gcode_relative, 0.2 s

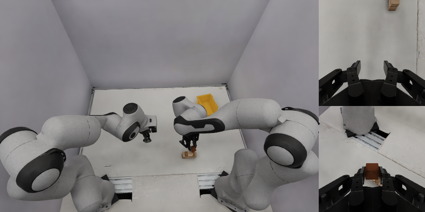R 212 -165 169, -46 -28 -84, -53 85 0, 27. L 288 89 171, 1 -22 -97, -100 -1 0, 50. Camera -151 49 1168, 55 -2 -84, -3 -100 1

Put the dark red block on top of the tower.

T1 G91 G1 X0.2 Y-0.1 Z-6.1 A0.0 B-0.1 C0.1 S0.0
T2 G91 G1 X0.0 Y0.0 Z0.0 A0.0 B0.0 C0.0 S50.1
